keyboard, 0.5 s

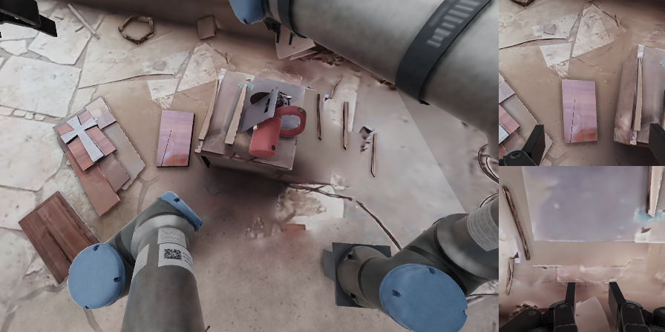R 87 448 515, 5 99 13, -97 1 25, 30. L -350 231 292, 4 87 48, 100 -3 -4, 87. Camera 841, -3 96 29, 100 3 0

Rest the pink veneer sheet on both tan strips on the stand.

R> d26 r9 s4 x1
